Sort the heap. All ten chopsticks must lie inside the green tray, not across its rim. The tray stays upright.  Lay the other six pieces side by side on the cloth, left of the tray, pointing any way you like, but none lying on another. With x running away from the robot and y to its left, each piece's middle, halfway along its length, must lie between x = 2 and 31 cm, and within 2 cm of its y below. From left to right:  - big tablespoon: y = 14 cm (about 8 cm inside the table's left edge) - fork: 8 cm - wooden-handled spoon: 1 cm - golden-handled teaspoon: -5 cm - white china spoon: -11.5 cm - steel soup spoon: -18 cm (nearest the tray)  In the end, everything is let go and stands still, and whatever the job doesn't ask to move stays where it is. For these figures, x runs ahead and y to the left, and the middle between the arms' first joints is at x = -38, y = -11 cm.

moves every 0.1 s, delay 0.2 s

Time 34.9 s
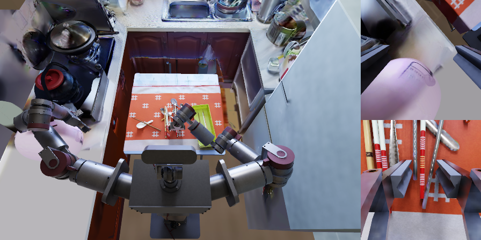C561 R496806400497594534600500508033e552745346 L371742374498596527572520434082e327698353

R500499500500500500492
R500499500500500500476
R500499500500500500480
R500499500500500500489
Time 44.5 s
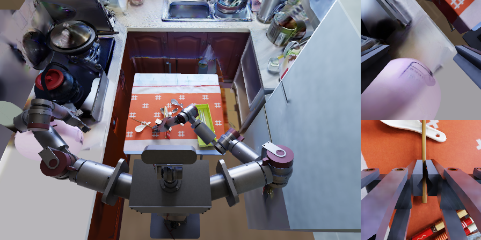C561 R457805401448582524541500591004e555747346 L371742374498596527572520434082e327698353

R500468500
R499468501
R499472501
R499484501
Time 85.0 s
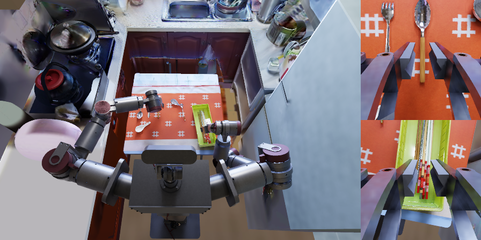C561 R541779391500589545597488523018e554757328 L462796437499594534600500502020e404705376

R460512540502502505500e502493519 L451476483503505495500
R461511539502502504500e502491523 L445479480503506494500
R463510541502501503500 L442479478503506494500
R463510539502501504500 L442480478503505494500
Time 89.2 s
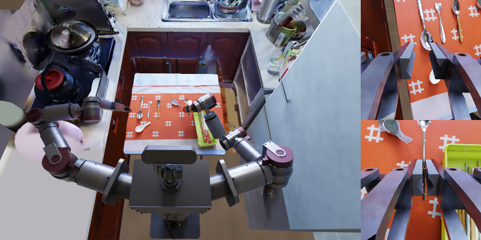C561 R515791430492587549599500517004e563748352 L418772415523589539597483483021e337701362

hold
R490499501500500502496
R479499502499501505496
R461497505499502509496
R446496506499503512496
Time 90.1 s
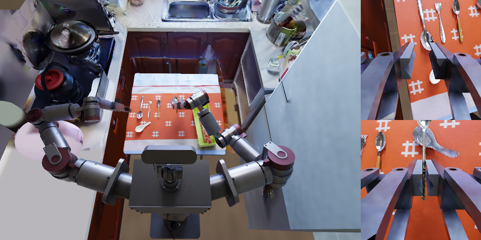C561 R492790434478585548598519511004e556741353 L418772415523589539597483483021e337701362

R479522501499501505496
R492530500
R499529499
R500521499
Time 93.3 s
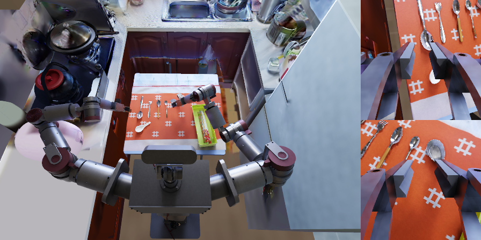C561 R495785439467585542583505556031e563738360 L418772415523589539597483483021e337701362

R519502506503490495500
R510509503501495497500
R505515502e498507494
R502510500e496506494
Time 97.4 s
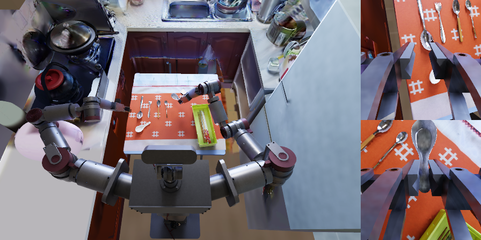C561 R501786446469586540572494569011e562734361 L418772415523589539597483483021e337701362

R510502484498529503490
R510501484498530503490
R509502486498528502490
R507503488499527502490
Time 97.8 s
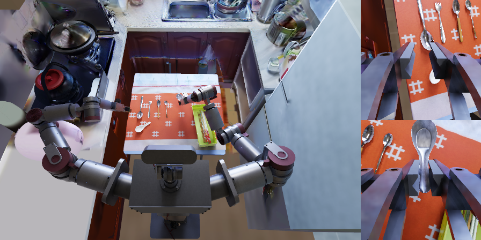C561 R506786441483586548594500534011e557738355 L418772415523589539597483483021e337701362

R504504491499518501490
R503506493499510500490e498500499
R503519496500505501490e506509499
R503530498
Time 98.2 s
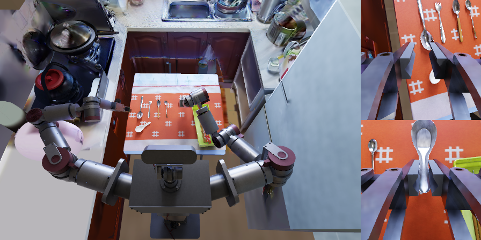C561 R508787436497587550600503501011e552738351 L418772415523589539597483483021e337701362

R503531497
R501524498
R500516499
R501511500
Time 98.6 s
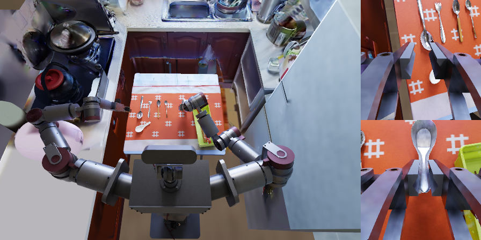C561 R509797435497586550600504499011e554742349 L418772415523589539597483483021e337701362

R501505500500500500514
R501502500500500499514e503499504
R500500500500500500512e503499504
hold
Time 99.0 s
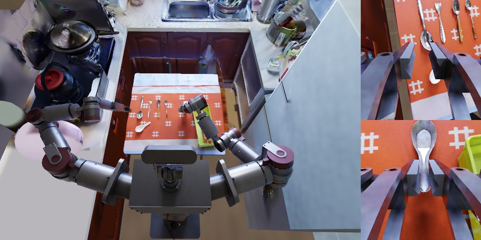C561 R509801434498587550600503499017e555744349 L418772415523589539597483483021e337701362

hold
hold
hold
hold
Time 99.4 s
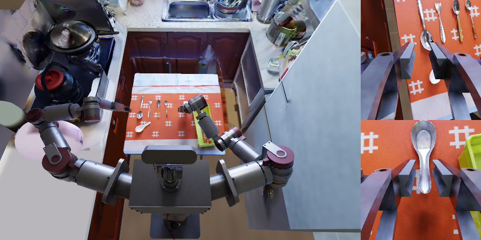C561 R509801435498587550600504499024e556744350 L418772415523589539597483483021e337701362

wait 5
R500489500 L504504498500505501511
R500479500 L509508495499510502511
R505468498 L517514490499517503507
R511462495499499499500 L523519487499523504500
R528471486498498499500 L527523485498526504500
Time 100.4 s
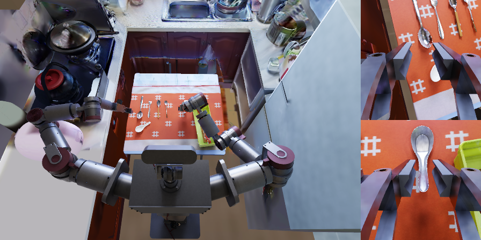C561 R510796434498587550600503499024e556743351 L421774413525590537595485471030e338702363

R544479479498497499500 L529524485498527504500
R555488473497497498500 L527523485499526505500e520512513
R557488472496497499500e534518507 L526522485499525505500e522512513
R555489473496497499500e534513509 L520519488498518503500
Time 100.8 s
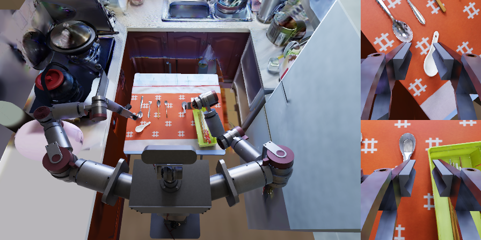C561 R523783427497588547600501503024e561745352 L431783408530592525577492437030e343704366

R554488475497497498500 L513514492498511502500
R540491482 L506515496499505501500
R527494488499500499500 L504517498
R513497494 L501511499
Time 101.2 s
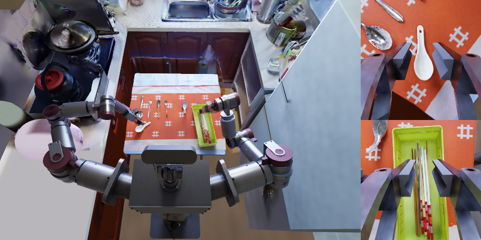C561 R544778417497590543600500508024e572750355 L438790403531594516560494420030e349707370

R504500499 L500504499
hold
hold
hold
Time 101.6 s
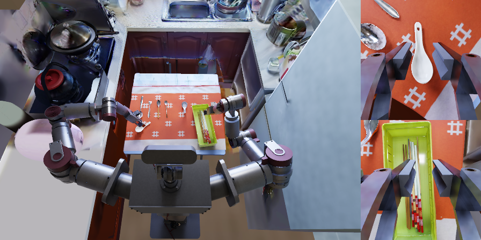C561 R549777414497591542600499509024e576751356 L438794403531594515560493420030e351709370

hold
L507500507501497500500
L515501514501494500500
L513508511500496500500
L508515506
L504518502
L501519499
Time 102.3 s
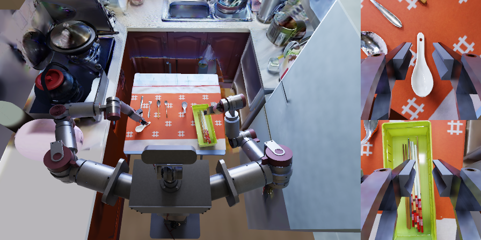C561 R549777414497591542600499509024e576751356 L443796407530594517565494424030e355710372

L500517499
L500515499
L500511499
L500508499
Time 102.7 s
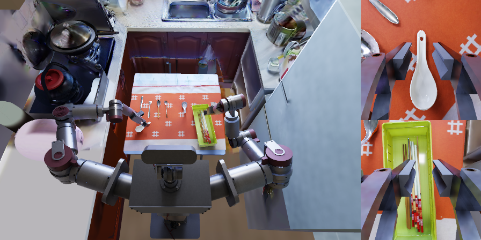C561 R549777414497591542600499509024e576751356 L443803407530594517565494424030e356713372

L500503500500500500493
L500500500500500500493
L500499500500500499472
L500499500500500500475
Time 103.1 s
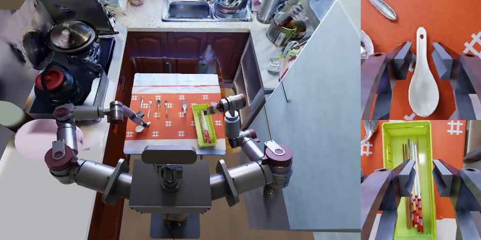C561 R549777414497591542600499509024e576751356 L443805407530594517565493424027e356714372

L499500500500500500486
L500500500500500500486
L500495500500500500486
L500488500
L500476501
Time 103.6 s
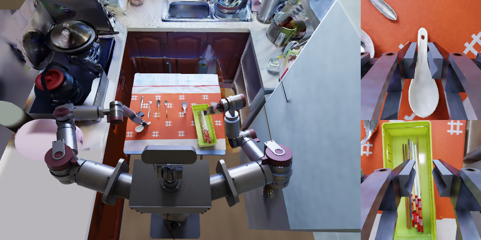C561 R549777414497591542600499509024e576751356 L443805407530594517565493424015e356714372

L500468501
L501468501
L501472502
L500484501
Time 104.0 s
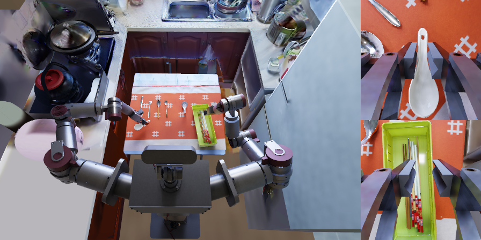C561 R549777414497591542600499509024e576751356 L443796407530594517565493424015e355710372

L500494501
hold
hold
hold
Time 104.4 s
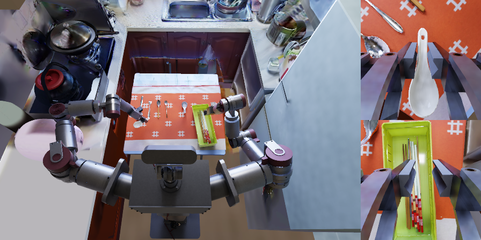C561 R549777414497591542600499509024e576751356 L443790407530594517565493424015e356707373

L509500505500495499490
L517500510499491498490
L532499519499487497490
L543498526498481496490
L551498528498479495490
L554498529498478495490
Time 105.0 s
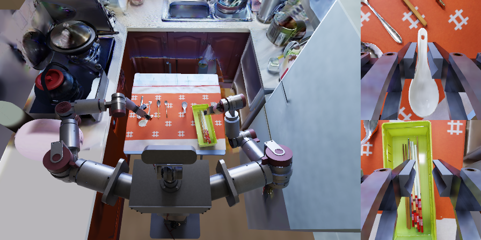C561 R549777414497591542600499509024e576751356 L452790414530593521577489438015e364707376

L555498529498478495490
L556497528498478494490
L555497527498478494490
L554498526498478495490
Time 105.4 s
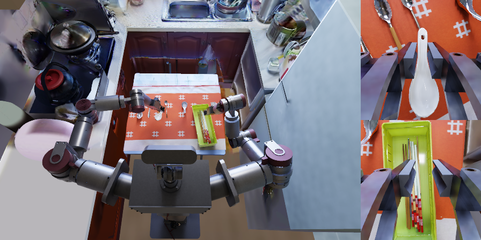C561 R549777414497591542600499509024e576751356 L470790426529592527592482465015e384707379

L543507518499484496490
L533515509499489497490
L516525504499494499490
L509531497
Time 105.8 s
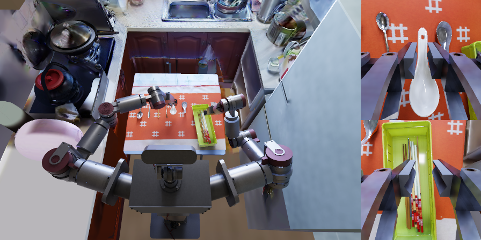C561 R549777414497591542600499509024e576751356 L490789438527590534596474495015e412707374

L502528498
L500521499
L501514498
L501510498
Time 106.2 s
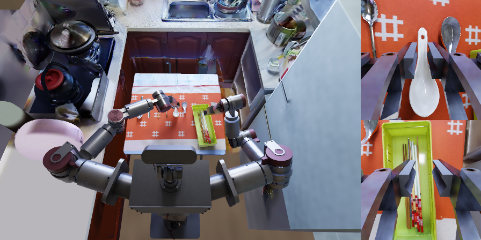C561 R549777414497591542600499509024e576751356 L494800440525590535596473500015e422713368

L501505499500500500514
L500502499500500500514
L500500500500500500512
hold
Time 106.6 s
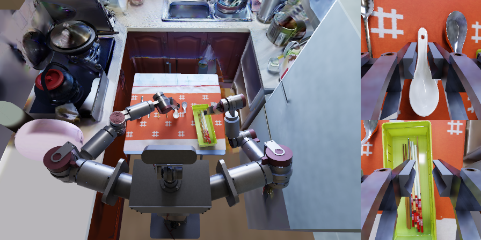C561 R549777414497591542600499509024e576751356 L494804439526590535596473500021e423715367

hold
hold
hold
hold
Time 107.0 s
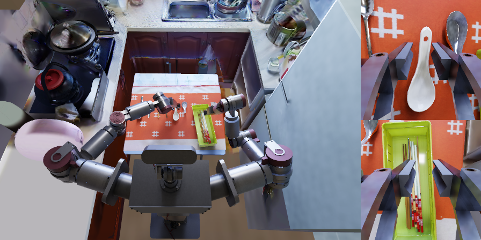C561 R549777414497591542600499509024e576751356 L494804440525590535596473501027e423715367

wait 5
R500500500500500500540 L500489500
R500499500500500500540 L500478500
R500499500500500500540 L497463502
R500500500500500500524 L495453501
R500500500500500500512 L479461498501502501540
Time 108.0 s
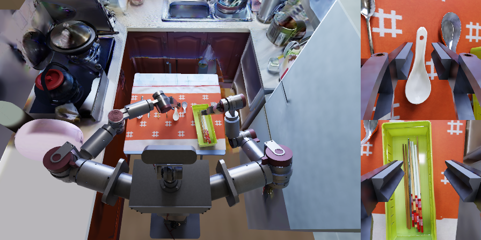C561 R549777414497591542600499509056e576751356 L495801439526591534596473501027e422713368

Re492501495 L463475493502503501540
Re491501494 L447484488503503502540
L438486488503503502521
L435487486502503502509
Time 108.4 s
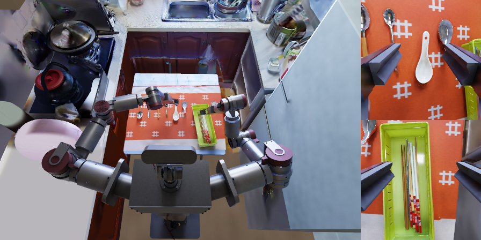C561 R550777414498591542600499509079e575751355 L485785434526590534596474497064e403704376

L434487486502502502500
L436488486502502502500
L436488485502503503500
Re492501494 L437488484502503503500
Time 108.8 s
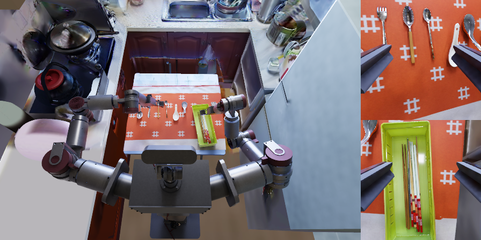C561 R549777414497591542600499508079e574751355 L460780427525590536597477491079e375703378

Re491501494 L436488483503502502500
L438489484502502501500
L441490485502502502500
L456492489
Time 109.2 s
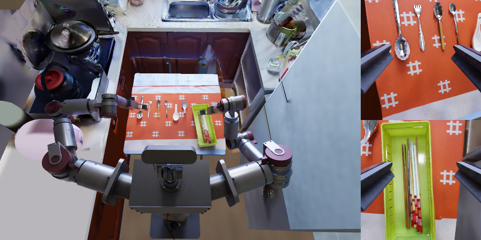C561 R549777414497591542600499509079e572751353 L435775419524590538597481484079e352702371

L469494493501500501500
L485497496
L495500499
hold
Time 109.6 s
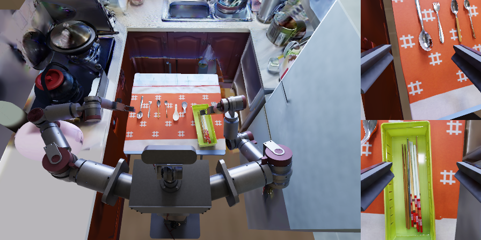C561 R549777414497591542600499508079e572751353 L419771415523589539597483482079e338702362

hold
hold
hold
hold
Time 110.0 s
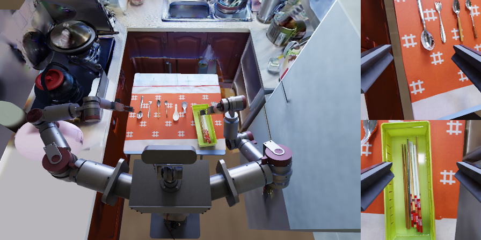C561 R549777414497591542600499508079e572751353 L418772415523589539597483482079e337702362

hold
hold
hold
hold
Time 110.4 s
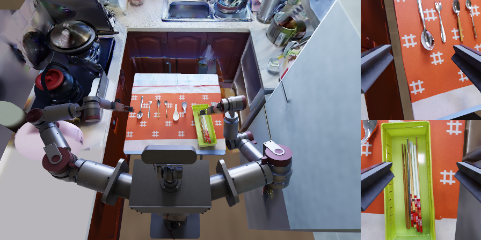C561 R549777414497591542600499508079e572751353 L418772415523589539597483482079e337702362

hold
hold
hold
hold
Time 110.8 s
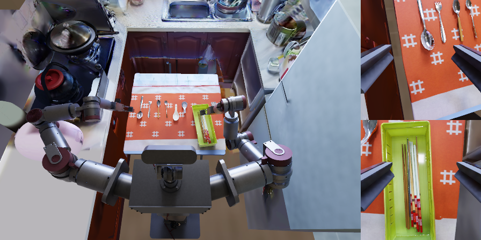C561 R549777414497591542600499508079e572751353 L418772415523589539597483482079e337702362

done
